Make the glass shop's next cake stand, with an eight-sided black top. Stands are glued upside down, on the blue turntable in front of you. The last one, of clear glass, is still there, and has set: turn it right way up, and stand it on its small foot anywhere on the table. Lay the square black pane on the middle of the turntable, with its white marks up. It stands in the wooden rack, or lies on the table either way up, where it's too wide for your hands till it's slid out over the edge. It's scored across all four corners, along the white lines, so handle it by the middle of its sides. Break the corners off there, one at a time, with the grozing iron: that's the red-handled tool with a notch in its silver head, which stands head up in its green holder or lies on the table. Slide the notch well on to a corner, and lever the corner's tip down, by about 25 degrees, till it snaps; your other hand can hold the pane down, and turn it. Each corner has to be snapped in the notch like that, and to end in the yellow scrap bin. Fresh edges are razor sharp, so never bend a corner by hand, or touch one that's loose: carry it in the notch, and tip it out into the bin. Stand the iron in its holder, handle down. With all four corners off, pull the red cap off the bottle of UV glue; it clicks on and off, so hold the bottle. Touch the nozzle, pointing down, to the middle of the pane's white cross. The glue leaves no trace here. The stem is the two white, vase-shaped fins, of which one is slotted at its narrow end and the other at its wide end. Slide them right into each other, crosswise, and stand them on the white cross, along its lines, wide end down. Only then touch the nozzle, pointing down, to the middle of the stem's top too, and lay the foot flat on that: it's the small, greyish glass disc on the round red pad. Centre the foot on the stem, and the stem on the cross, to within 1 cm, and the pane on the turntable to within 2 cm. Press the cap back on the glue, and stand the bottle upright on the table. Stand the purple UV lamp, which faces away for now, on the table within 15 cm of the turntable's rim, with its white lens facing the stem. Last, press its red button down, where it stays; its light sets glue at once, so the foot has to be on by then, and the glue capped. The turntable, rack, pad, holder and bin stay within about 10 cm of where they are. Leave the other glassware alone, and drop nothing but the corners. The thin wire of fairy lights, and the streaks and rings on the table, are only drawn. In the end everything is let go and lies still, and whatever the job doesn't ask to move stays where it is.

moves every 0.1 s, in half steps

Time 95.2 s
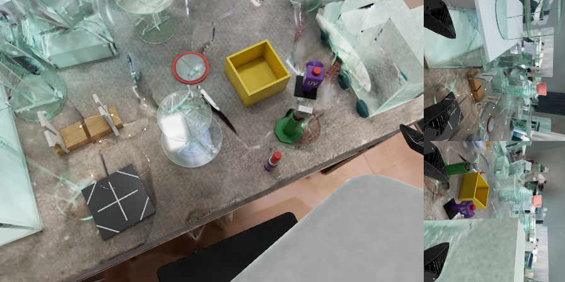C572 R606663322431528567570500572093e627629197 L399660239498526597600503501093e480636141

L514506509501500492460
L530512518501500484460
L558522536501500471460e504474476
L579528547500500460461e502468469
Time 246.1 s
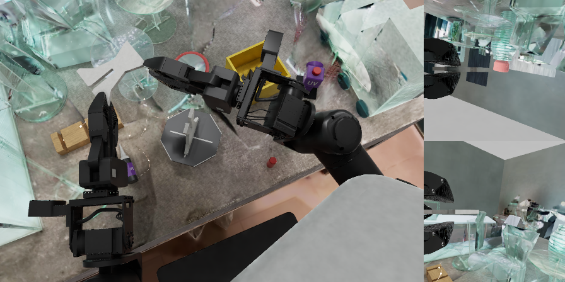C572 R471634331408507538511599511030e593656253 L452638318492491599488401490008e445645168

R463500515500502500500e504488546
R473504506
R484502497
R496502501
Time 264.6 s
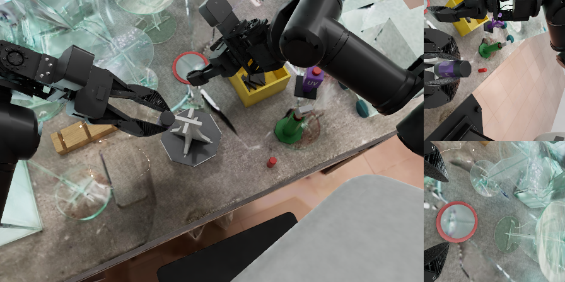C572 R491687364448578535560505580092e591627298 L483643308581558493484511402027e420618227

R459572554499512489500 L537462533480468460490
R467558544499512489500 L534480530484472465490
R474546534499508491500 L531488527489478471490
R481530525499506496500 L521496520492486480490
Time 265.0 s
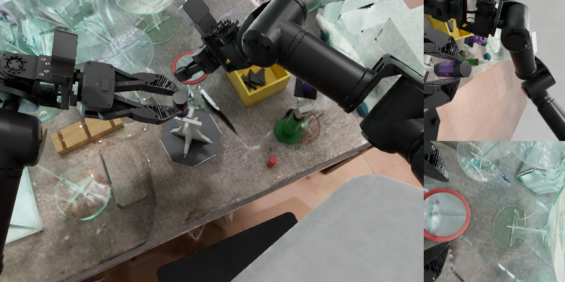C572 R485699373455581538566501575092e576626300 L489638314593538503503502400027e421622226

R487522519499504496500 L515500513494490487490
R491510508 L506500508498494493490
R493500502
hold
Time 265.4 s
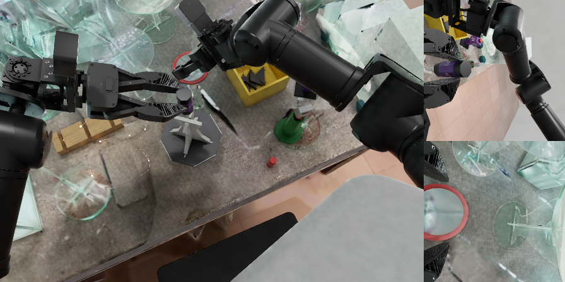C572 R485701375457582538567500574092e572624300 L491638315594534506506500400027e422623226

R496498499
R494498498
R496498499
R496498499
R496498499
R496498499
R496498499
R496498499
R496498499
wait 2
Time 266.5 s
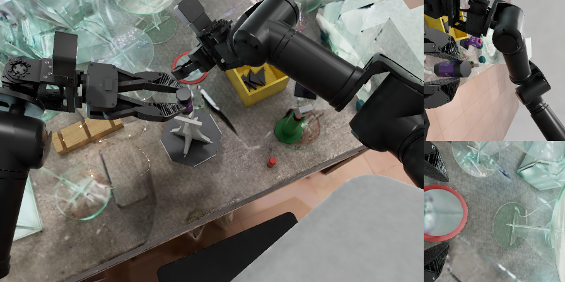C572 R484701374457582538567500575092e572624300 L491638315594534506506500400027e422624225

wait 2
L499504502
L499510502
L499514502
L500516500
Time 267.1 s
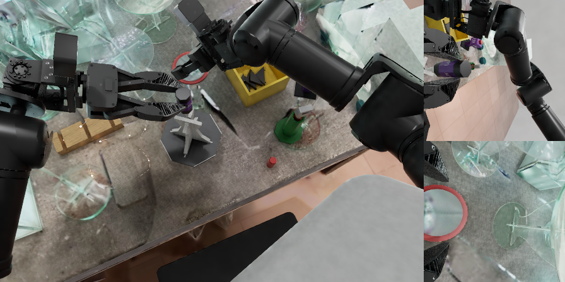C572 R484701374457582538567500575092e572624300 L490640316594533507507501400027e423624226

L501512498
L501512496
L503512497
L503516497
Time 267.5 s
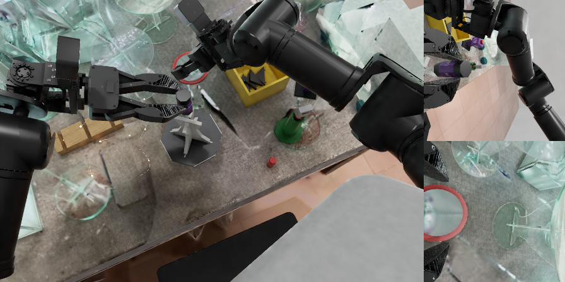C572 R484701374457582538567500575092e572624300 L490642316594533507507501400027e423625226

L501516498
L501516498
L501514496
L503510497
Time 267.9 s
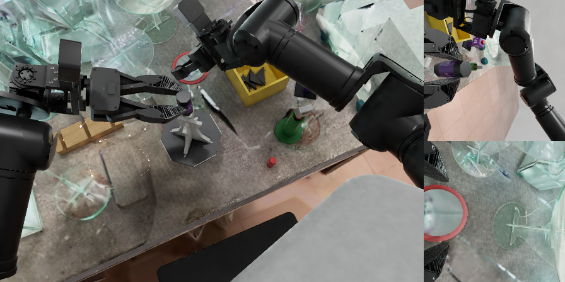C572 R484701374457582538567500575092e572624300 L490643316594533507507501400027e424625226

L501510496
L502510494
L502510494
L501510496
L499510496
L499510496
L499510496
L501510496
L501510496
R500506500 L499506496
R501514498 L501504496
R503522499 L501494496
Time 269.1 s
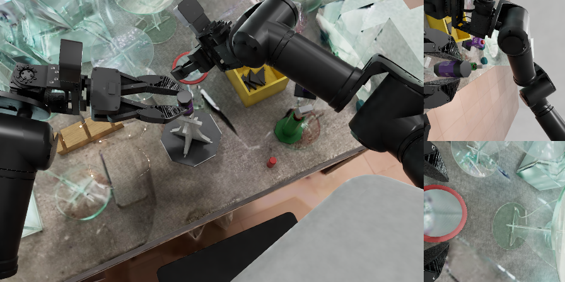C572 R484702375457581538567500575092e571624300 L491643316594533507507501400027e424625226

R505528497 L499486496
R505530497 L499472497
R503530497 L500460500
R503528497 L499462502
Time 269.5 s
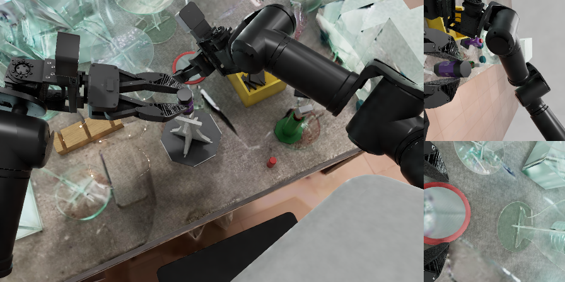C572 R484707374457581538567500575092e570625299 L491639315594533506506499400027e423624226

R503524497 L497470501
R504514499 L497484501
R503508499 L497490501
R503504499500502500479 L497494501
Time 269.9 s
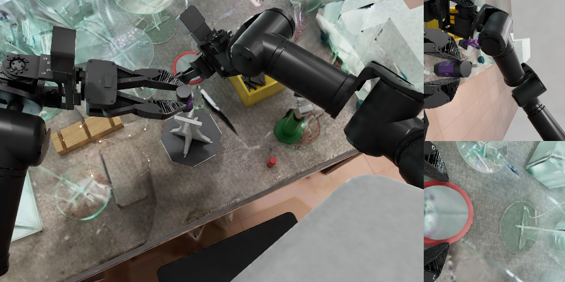C572 R484709374457582539567500574091e570626298 L491636315594533506506500400027e422623226

R501502498500500500479 L497494501
R501502498499500502483 L497494501
R502502501500500500490 L498494499
R504502501500500500490 L498494499
R504502501500500500490
R504502501
R504502501
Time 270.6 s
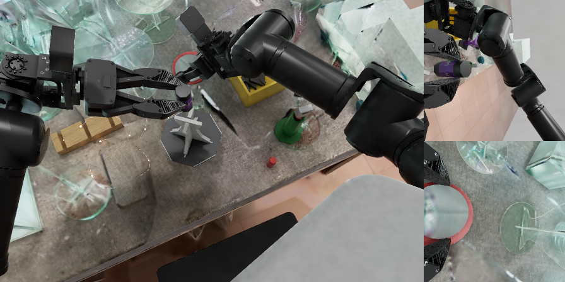C572 R484709374457581538567500575082e570626298 L491636315594533506507500400027e422623226

R504502501
hold
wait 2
R502482501 L494498500500496500490
R502462501 L485496499500494500490
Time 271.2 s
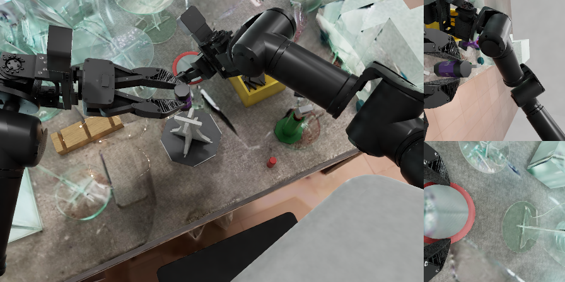C572 R485708374458582538567500575082e571626299 L490635315594533507508500400027e421622225

R494430492499494502490 L479496499500492500490
R492408480499488502490 L477496501500490500490
R492398468499478504490 L466492499500484500490
R493398451499470504490 L456488498498480499490
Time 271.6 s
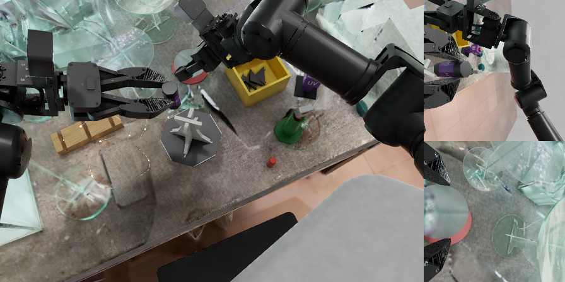C572 R485692367453583531557502582082e578622302 L484633316593533516517500401027e418621220

R497400446499468504490 L451486496500480500490
R493402443497466503490 L450486498500480500490
R496408442499462504490 L454488498499482502490
R494410441500458506490 L459490497499482502490
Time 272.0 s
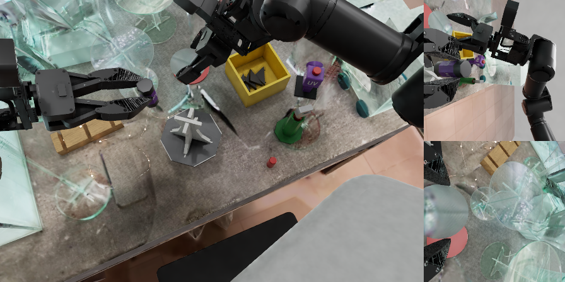C572 R484673354444582514533506594082e587614307 L474629315590534529530500405027e414619212

R500428448500460506490 L467492498500486500490
R499440458502464507490 L472496497500490500490e497502478
R502462469501474504490 L479498499500492500490
R501474479501482504490 L485498499500492500490
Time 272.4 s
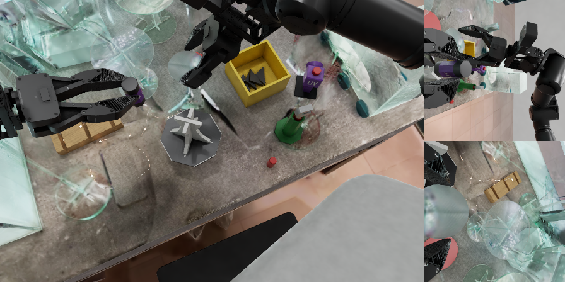C572 R484663345439579500510508599082e594606309 L469628315587534535537500407027e413618208

R499476477501480504490 L485498499498492499490
R499472470501476504490 L485498499500494500490
R499468445503460505490 L492500499
R503466421504444506490
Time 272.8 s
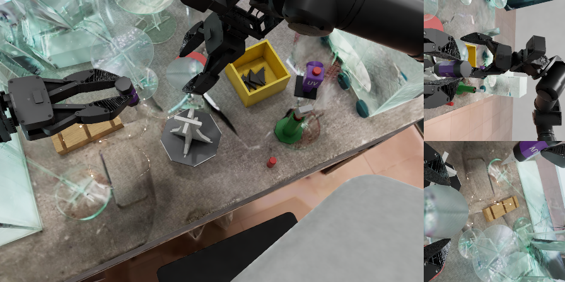C572 R484658337437577488490508599083e597603310 L467627315586534538540500408027e412618206

R507490410509444499490
R507512408513448494490
R502520417510458495490
R502518435508468494490e490508499
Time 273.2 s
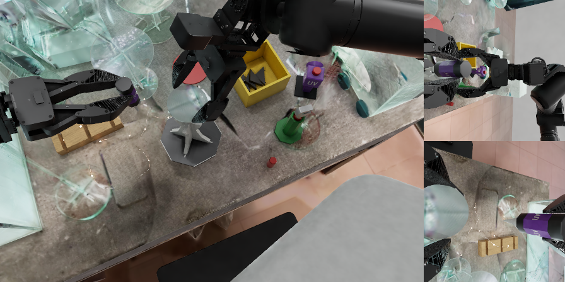C572 R486659318448580470452502588083e598599310 L467627315586534538540500408027e412618206

R500512456506478496490e490510499
R494506467504486499490
R499502485502494501490
R498500493
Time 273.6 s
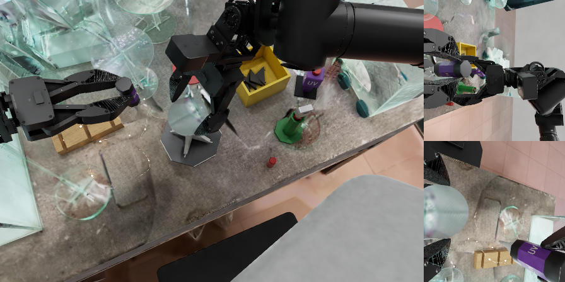C572 R486661313452582468445500584083e597601310 L467627315586534538540500408027e412618206

hold
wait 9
R500504500
R500510500
R499516502
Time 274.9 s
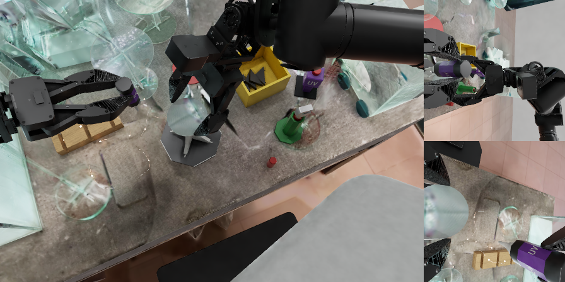C572 R486661313451581468445500583083e597601310 L467627315586534538540500408027e412618206

R499518502
R501514503
R501512503
R501514503
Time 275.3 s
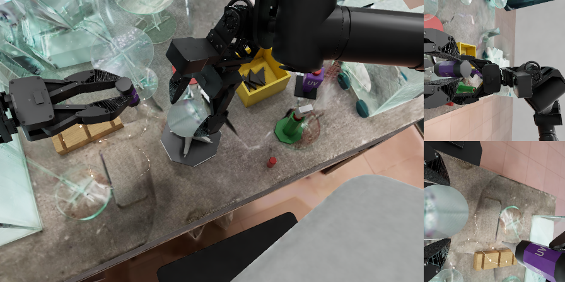C572 R486663313451581468445500583083e597602310 L467627315586534538540500408027e412618206

R500514500
R500514500499500502490
R501516503
R504514506
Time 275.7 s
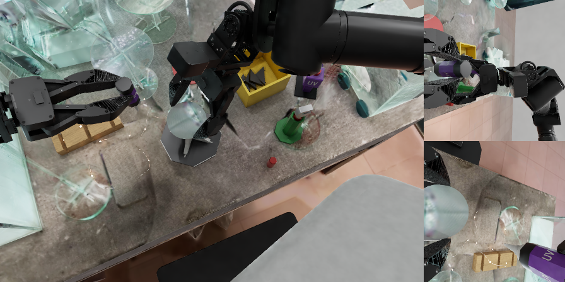C572 R485666313450580467444500583083e597603310 L467627315586534538540500408027e412618206

R503506505
R503504503
R503504503501502498514
R503504503501502498510
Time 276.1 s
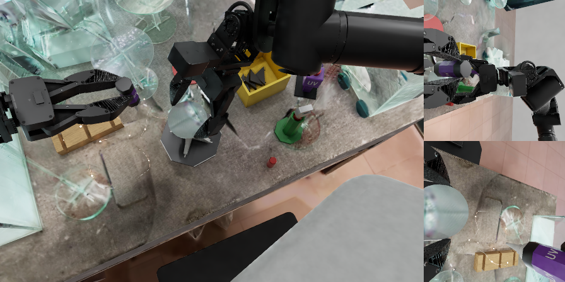C572 R486666313451581467445500583085e597603310 L467627315586534538540500408027e412618206

R501504503500500500508
R500502500500500500505
R502504501
hold
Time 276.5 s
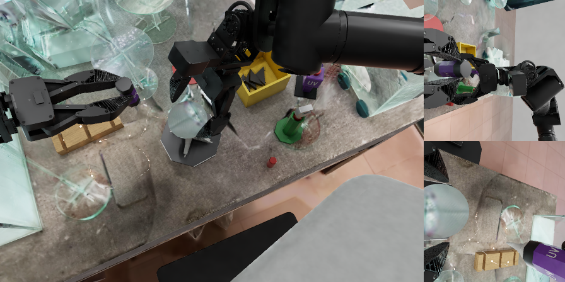C572 R486666313451581467445500584092e597603310 L467627315586534538540500408027e412618206

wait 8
R500496500
R500492500
R500484500
R499478502
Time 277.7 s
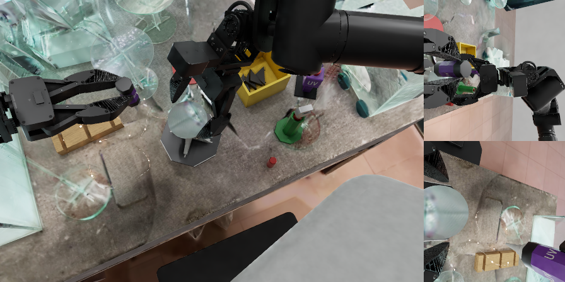C572 R486666313451581467445501584092e597603310 L467627315586534538540500408027e412618206

R499460502
R501444503
R516424490496502511460
R533414477489504520460
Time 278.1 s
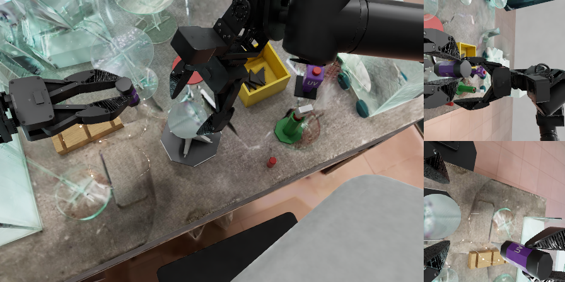C572 R488653310447577465446501584080e603600309 L467627315586534538540500408027e412618206

R558422464482510528460
R571428452480512535468e634522437
R595468455484518530483e649512412
R604498458488524523492
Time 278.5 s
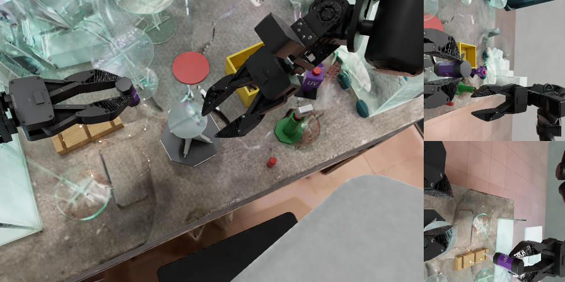C572 R503641302427558464455499589042e628600295 L467627315586534538540500408027e412618206

R611530463489526515500
R610544467492526510500
R606566474494524506500
R600580478494522504500
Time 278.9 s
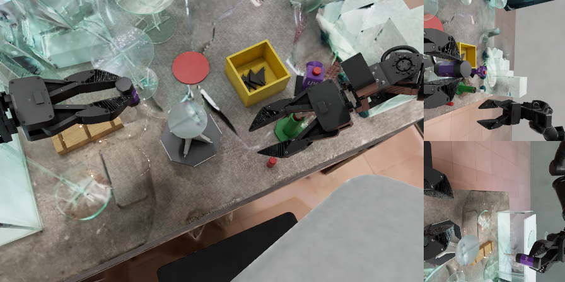C572 R523649297416548477472497596040e649587276 L467627315586534538540500408027e412618206

R588598489494520500500
R577608498494518498500
R563612506494516498500
R557616512495514496500
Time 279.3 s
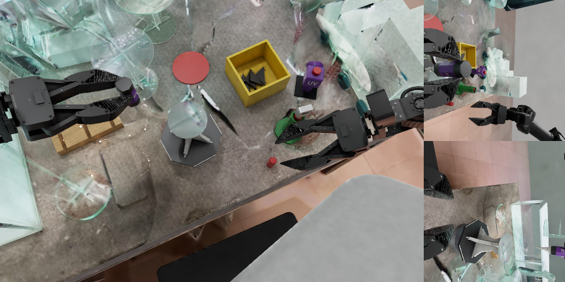C572 R537670297413548486484499599040e651586272 L467627315586534538540500408027e412618206

R548612514499514496500
R546610513499512496500
R541592509499510497500
R534576511499508497500
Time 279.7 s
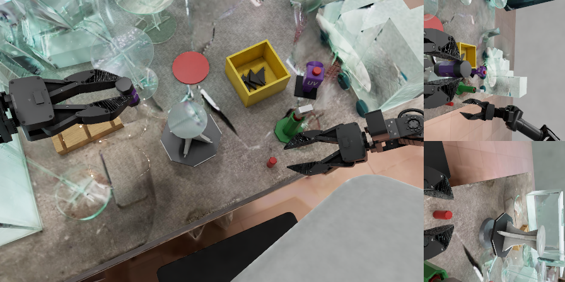C572 R545690300413549493492500600040e649596273 L467627315586534538540500408027e412618206

R523552508499506497500
R517538506
R509518503
R506506502e503508491
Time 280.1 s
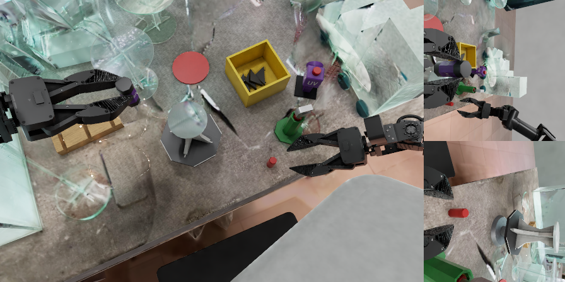C572 R548696301413550495494500600040e648600273 L467627315586534538540500408027e412618206

Re503504491
hold
hold
hold
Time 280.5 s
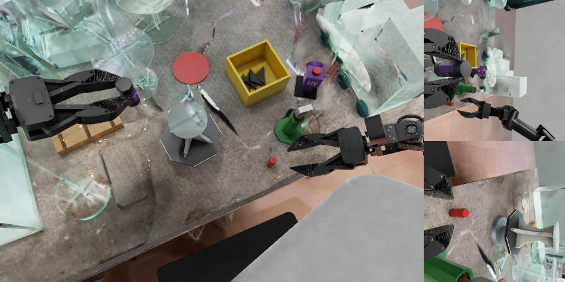C572 R548696301413550495494500600040e649600272 L467627315586534538540500408027e412618206

hold
R492504499
R484508499
R475512500
R469512505
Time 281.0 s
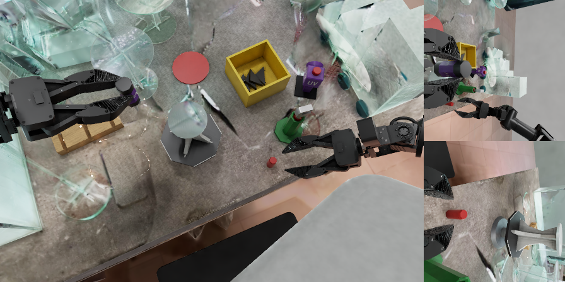C572 R545699300414550494493501600040e648603273 L467627315586534538540500408027e412618206

R467514504
R469514505
R475512505
R479508506
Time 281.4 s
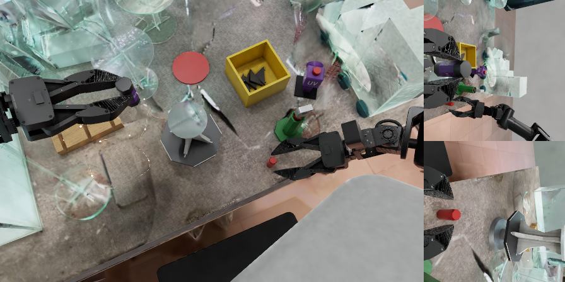C572 R539702300413550494493501600040e646608273 L467627315586534538540500408027e412618206

R489504507
R498500506
R502500507502500501460
R501500504500500500460
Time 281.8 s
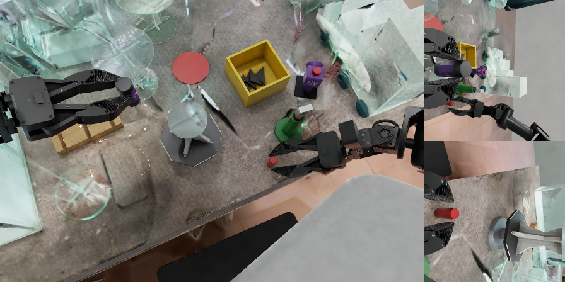C572 R538702300413550494493500600025e645609273 L467627315586534538540500408027e412618206

R501500503500500500469
R501500504500502500482
R501500504500502500482
R501500503500500500482
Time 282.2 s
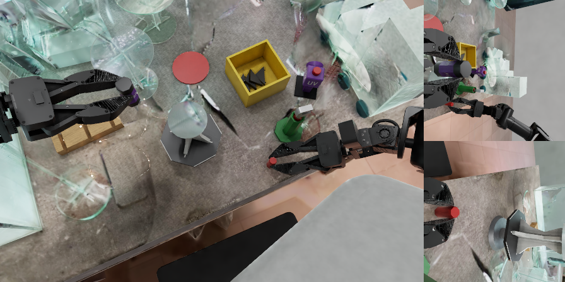C572 R538702301413550494494500600019e645609273 L467627315586534538540500408027e412618206

hold
hold
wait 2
R499480502 L504502506495500496490
R499460502 L511502510492498493490
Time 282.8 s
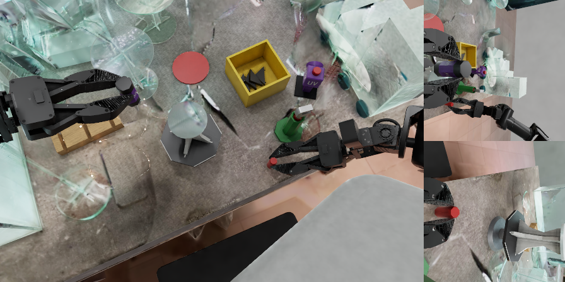C572 R538701300413550494493501600019e645608273 L467628315586533538541499409027e412618206

R493436508521494501490 L517502512492498491490
R486424512538488500490 L516500514492500491490
R479432514552482500490 L520502517489498488490
R474448517563480502490 L527502521486498485490
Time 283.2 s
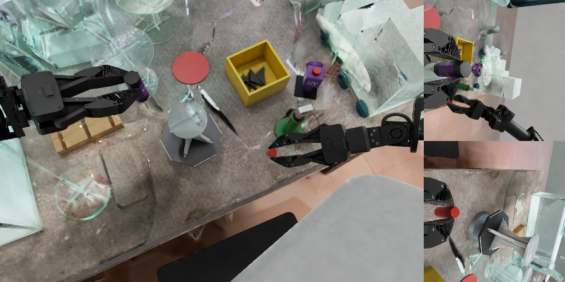C572 R535687303414551501484470594019e649598274 L471628318588529537542488410027e414620211

R474456515563478500490 L532506525482498484490
R477456518562474497490 L536504531479496480490
R481458519554474497490 L538504531480496479490
R485464520547478497490 L538506531480496479490
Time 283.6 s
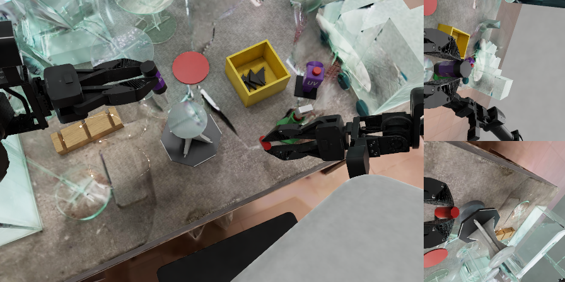C572 R531679306414551507467435569019e649595274 L478630324591521536541469415027e419623218

R491474516533484496490 L538506531480496479490
R493482508522488497490 L538504531480496479490
R495486509520490496490 L538506531478496478490
R495486509520490496490 L538504531480498479490
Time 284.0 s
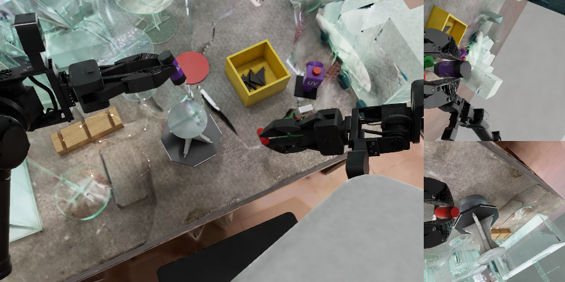C572 R529676308415552508460425553019e649593275 L485632330592513536537449422027e425627225

R492476516536480493490 L538504531480496479490
R491466522552472490490 L537504533480496479490
R489458528558470492490 L536502531480496479490
R487456527558468490490 L536502533480496479490
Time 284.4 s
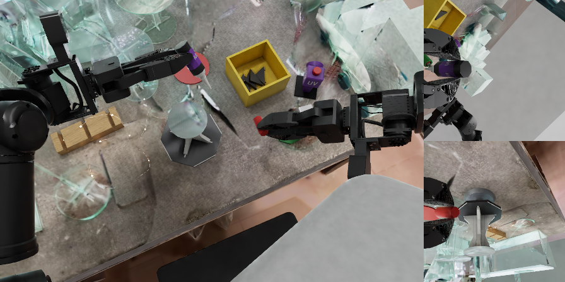C572 R528671312416554510449416519019e649591275 L492633336592505538532435431027e431629232

R487456527560468490490 L532500530482496479490
R486452529561468493490 L531502527483496482490
R489452528559468494490 L528500524484498484490
R488450530561468495490 L527500521486498485490
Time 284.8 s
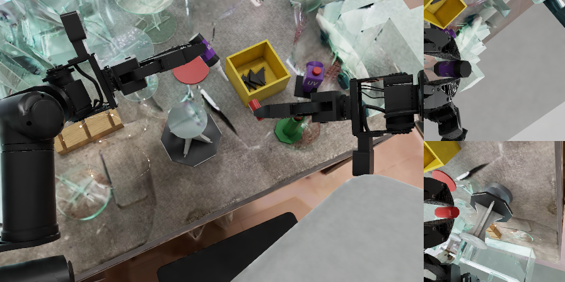C572 R525663318417554515444423469019e649589276 L498635341592498540524422442027e437631237

R489450532561470495490 L517496518491498489490
R488450530558470496490 L513498513492500491490
R492458525547476497490 L511498510494498494490
R494466519539480498490 L511496510494498494490
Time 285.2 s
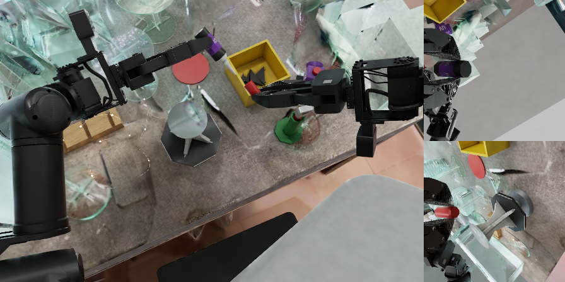C572 R523653325415549519454448428018e649587276 L501635344591495542520417447027e441631240

R496476513528486499490 L512498508494500492490
R497482509519492500490 L512500508494500494490
R499492504510494501490 L509496505
L503494503
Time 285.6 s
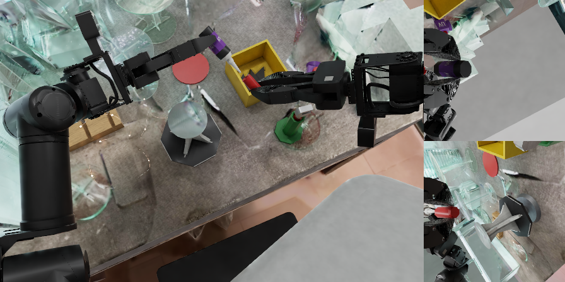C572 R523650326414547519459457420019e649587276 L503635346590493542517415450027e443631241

L499494502
L502494501
L502496501
L502496501
L502496501
L502496501
L502494501
hold
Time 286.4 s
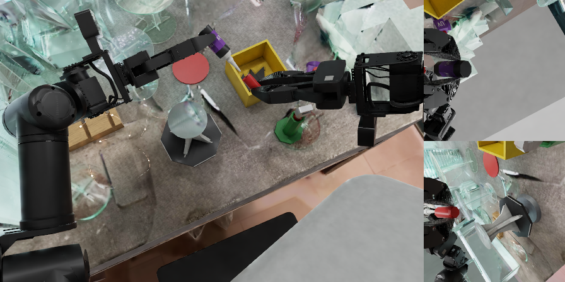C572 R523650326414547519459457419019e649587276 L503635346590493542517415450027e443631241

hold
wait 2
R495498503
R492496506
R489492509
